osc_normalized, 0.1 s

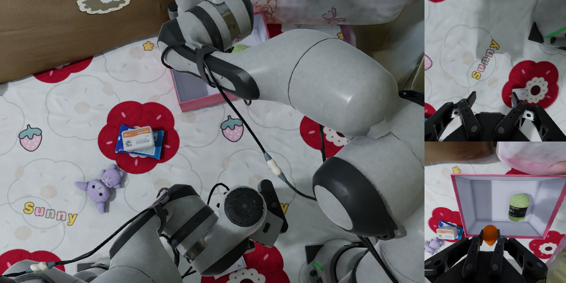R 522 7 160, -15 -6 -99, 18 -98 3, 36. L 133 -41 76, -6 -3 -100, -97 -25 7, 89. Camera 113 26 1111, 22 -2 -97, -7 -100 0

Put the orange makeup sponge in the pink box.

[0.000, 0.000, 0.000, 0.000, 0.000, 0.000, 0.97, -0.046, 0.001, -0.002, 0.014, -0.002, 0.001, -0.99]
